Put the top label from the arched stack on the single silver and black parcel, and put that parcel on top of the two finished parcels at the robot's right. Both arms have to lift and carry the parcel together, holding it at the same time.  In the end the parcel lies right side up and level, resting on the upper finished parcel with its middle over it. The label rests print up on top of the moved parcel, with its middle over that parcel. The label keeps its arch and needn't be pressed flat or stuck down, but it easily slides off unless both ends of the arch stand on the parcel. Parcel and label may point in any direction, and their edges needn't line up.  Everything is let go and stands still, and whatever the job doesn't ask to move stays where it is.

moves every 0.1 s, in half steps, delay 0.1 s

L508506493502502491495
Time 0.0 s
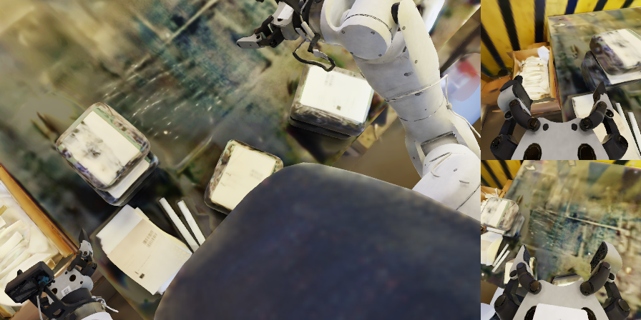C576 R504668364426555539546500589121e597682301 L405700259443531576580500560121e497688153

L516510487507504482495
L520516478508504473486
L526520474511506468489
L527520473512506466484
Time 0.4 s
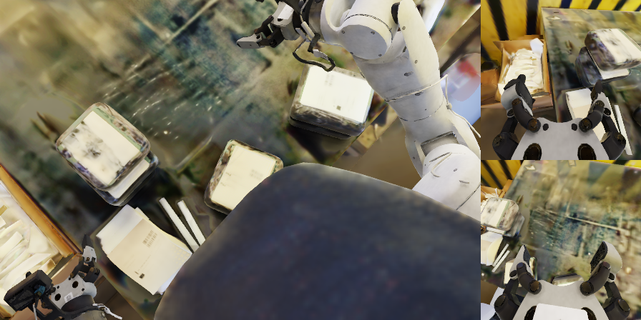C576 R504668364426555539546500589121e597682301 L410703256453536581581481556107e499687151

L525520469511506468489
L527520470511506468484
L527524470510506465489
L527526470510506465484
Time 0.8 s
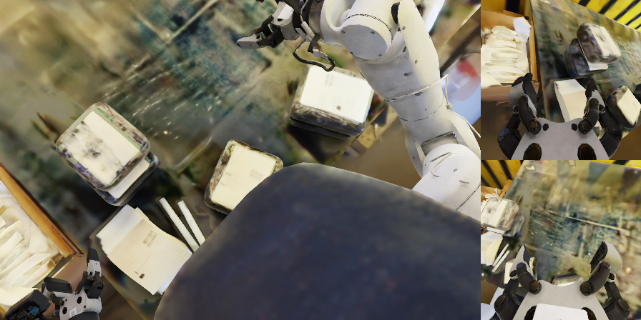C576 R504668364426555539546500589121e597682301 L416707251467539586575456548088e501685148

L525524469509506466488
L525524469509506466483
L525524469509506466489
L527526470509506466484
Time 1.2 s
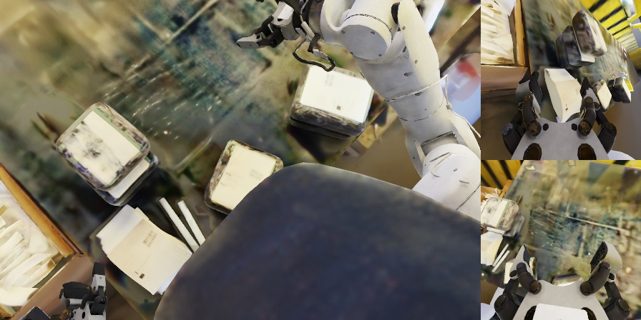C576 R504668364426555539546500589121e597682301 L422711245482538591563434540069e501683145

L527526470510506465489
L527526470510506465484
L527526470509506466489
L528524471509506466484
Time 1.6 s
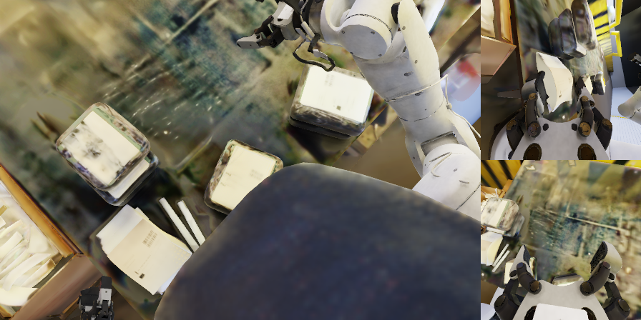C576 R504668364426555539546500589121e597682301 L428715240496533594546417531050e500682142

L524522473509506469489
L515516481506504479493
L510514485505504484489
L513512487505504484490
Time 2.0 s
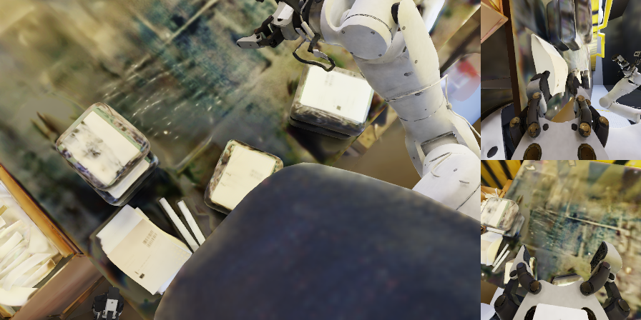C576 R504668364426555539546500589121e597682301 L432718236505527596532408524036e498681140

L510512488504502485494
L510508490503502487500
L509506492503502490500
L508506493503502490495
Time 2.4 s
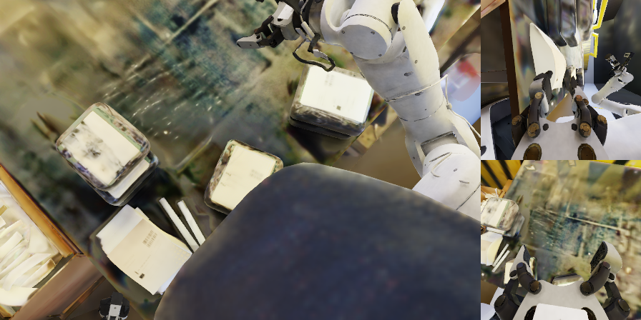C576 R504668364426555539546500589121e597682301 L434719234509524597523405521030e497681139

L509508492503502490495
L509508492503502490500
L505506497502502494500
hold
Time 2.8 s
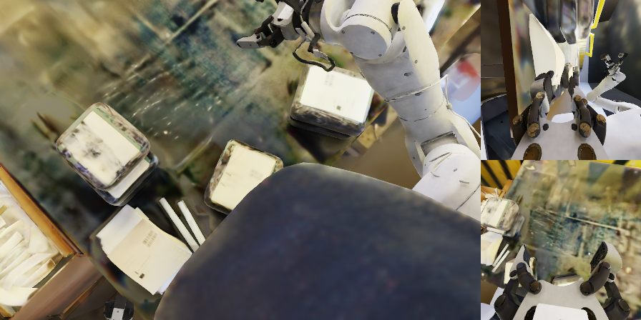C576 R504668364426555539546500589121e597682301 L436721232511521597517403519026e497681139

hold
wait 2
L501506508508500499500
L503514515518500497500
L504522521524500496500
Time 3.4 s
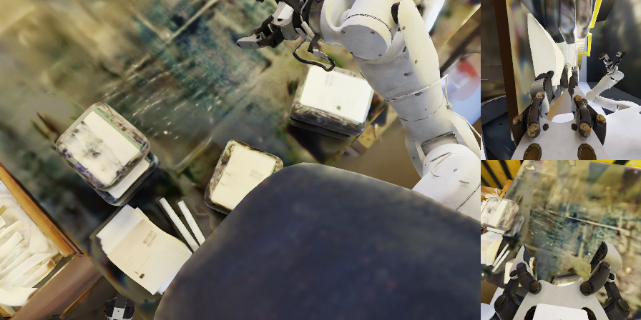C576 R504668364426555539546500589121e597682301 L436722234512515598517402512026e495682142

L503524525525500494500
L502522532522498495500e472518529
L504518534520498498500e472514526
L505512522512502497500
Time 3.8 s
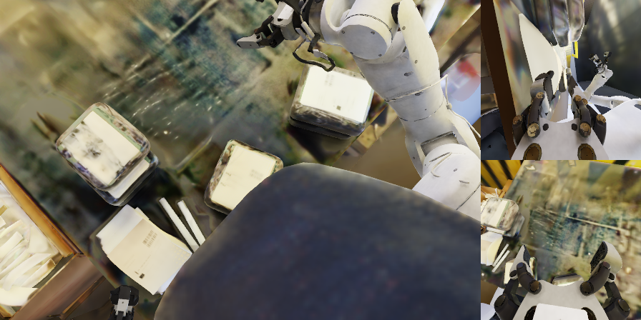C576 R504668364426555539546500589121e597682301 L437725239511497599516401496026e492686147

L502506520
L501500521
L502500520
L503498518
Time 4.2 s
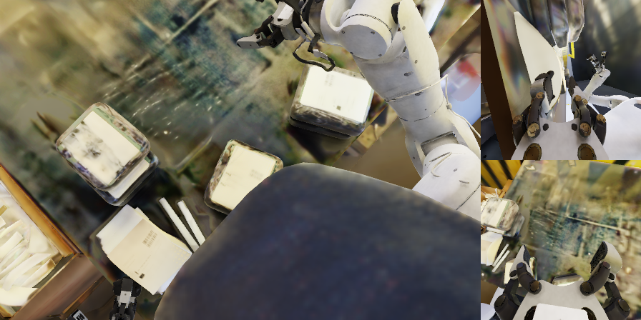C576 R504668364426555539546500589121e597682301 L437726243512495599514401494026e490687150

L501498511
L501498511
L502500514
L503498518
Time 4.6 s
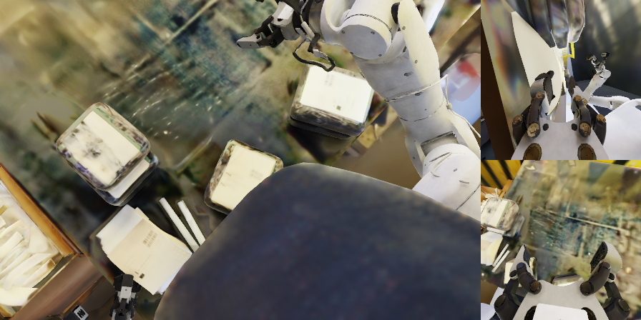C576 R504668364426555539546500589121e597682301 L437726245512495599514401494026e490687151

L503498512
L501498506500500500475
L500500503500500500475
L500498503500500500487
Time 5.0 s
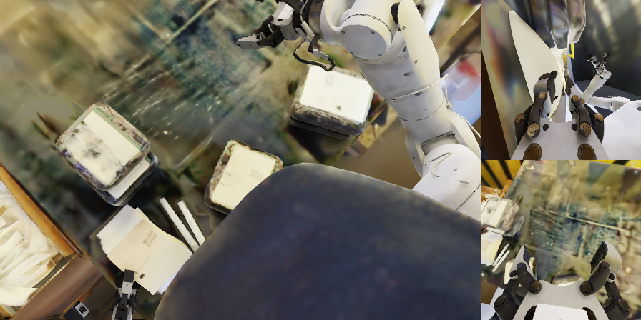C576 R504668364426555539546500589121e597682301 L438726246512495599514401494003e490688152

hold
hold
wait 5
L500470500
L500438500
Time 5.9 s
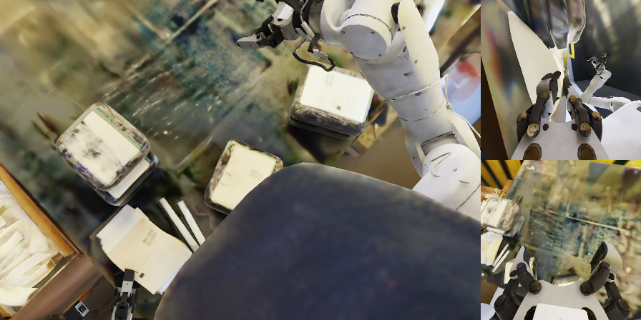C576 R504668364426555539546500589121e597682301 L438724247512495599513401494003e491687151

L506422505
L514422508
L511454506
L504486501
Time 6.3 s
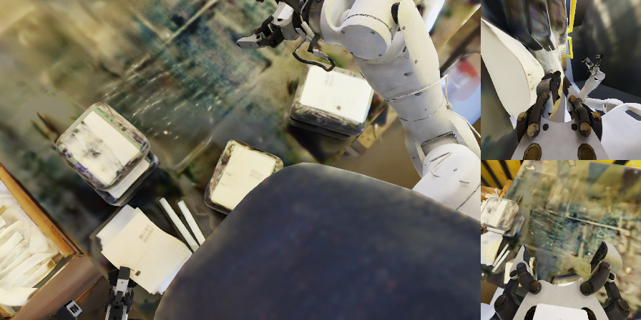C576 R504668364426555539546500589121e598682301 L440710249512495599514401493003e495685147

hold
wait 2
R507516485500494500500 L522496517497504500498
R511532470500490500500 L547492537494510498498
R510530475498494499500e547488479 L544490535497510498498
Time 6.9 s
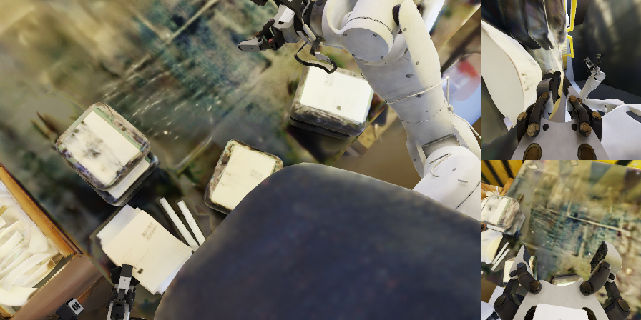C576 R505671361425555536543500590121e600682299 L444710252515498599513401496003e496685147

R512530472498492499500e555482480 L542490534497512498498
R519538467502488497500 L550492540493514497498
R520544462500488497500 L558486549494514498498
R513530474498494499500 L536488532498508499498
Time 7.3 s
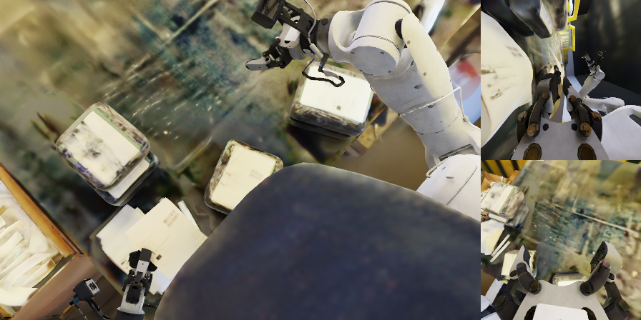C576 R507678354423556530536499593121e608681293 L454709260523502597511401500003e497686149

R512528476500492500495e530492473 L535492530498510499498
R513534467500488500495e533492465 L546496542494514498498
R518544461498488499500 L556492552494516498498
R512526476498494499500 L534492535498510499498
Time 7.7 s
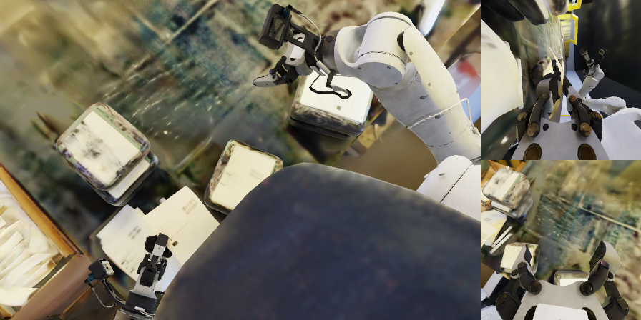C576 R510684348420555524528499596117e613681286 L462708267532506595509400503003e497687151

R514528476498494499500 L532496533497508498498
R516534467500490500500 L543502545493512497498
R518544461498488499500 L554498554494516498498
R512528476498494499500 L532496533498510499498
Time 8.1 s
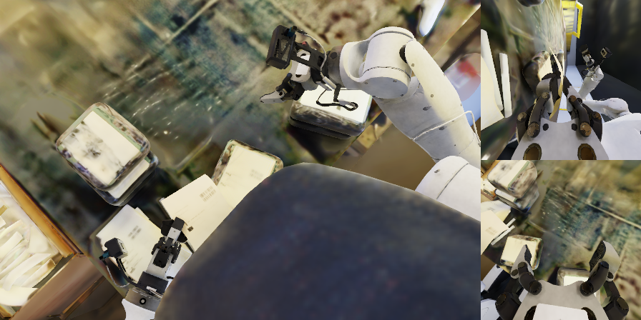C576 R512690342419556518521499598117e616681279 L471708276539509592508401507003e496689156

R512528476500494500500 L532502533497510498498
R513534467502488501500 L543510545493512497498
R518544461498488499500 L553506555494516498498
R515528478 L531502535498510499498
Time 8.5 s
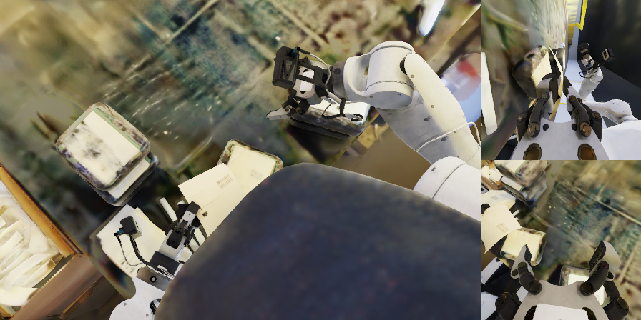C576 R515697335418556513514498599117e618680272 L479710284546512588506401510003e494690162

R511524480498496499500 L528502532497508498498
R510524478500492500500 L534508535494510498498
R512526476498492499500 L537504537496512499498
R509522482 L527504530496510499498
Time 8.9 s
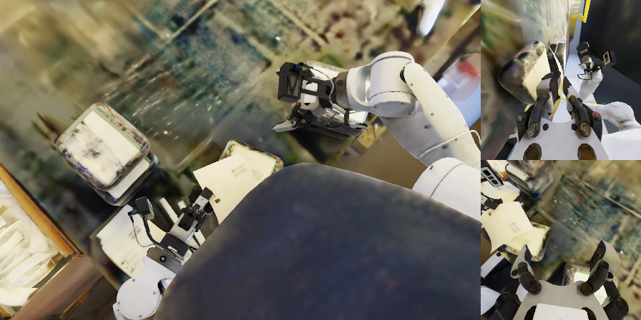C576 R517701331418556508509499600117e619679268 L485711290552514584506401513003e492692168

R507518485500496500500 L521504525497506498498
R506514487499496502495e520480501 L518504519498504499498
R505512491497498500495e525476507 L516504515498504499498
R506514489500496497500 L513502513
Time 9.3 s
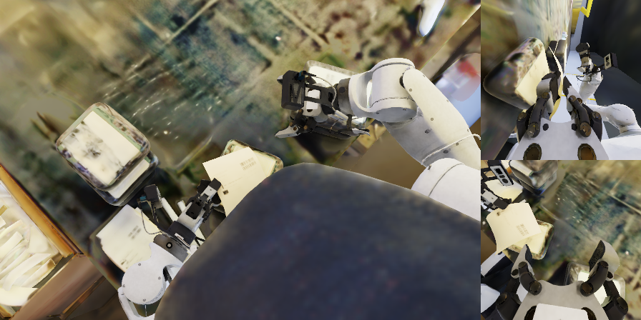C576 R518704329417556506507499600113e621678266 L488711294555515582505401515003e491692172

R505510491 L510502510498504499498
R502510491 L510502510
R501508493500498500500e517482508 L508502512500504500498
R502506491e520478513 L510502510
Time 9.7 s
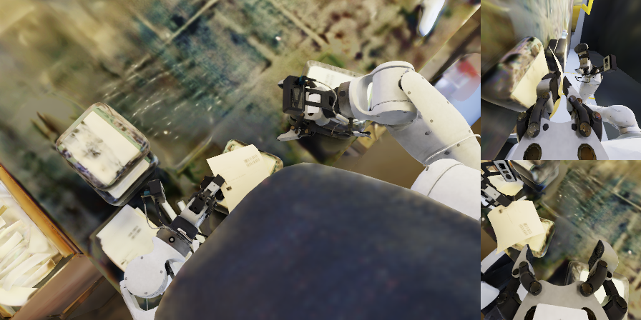C576 R518705328417555506506499600113e623676266 L490712296557515581505401515003e490692174

R505510494 L507502508497502500498
R502506497 L505502504
hold
hold
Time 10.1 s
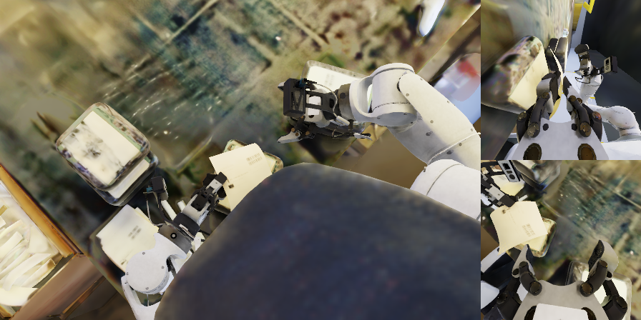C576 R519706327418556505505498600113e625674267 L491712297557516580505401516003e490692175

hold
L500512500
L500522500
L500524500
L499520502
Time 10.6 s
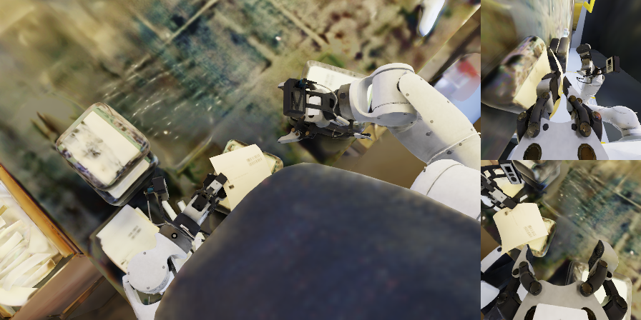C576 R519706327418556505505499600113e625674267 L491715297557516580505401516003e490693175

L499516502
L500514500
L500514500
L500516500
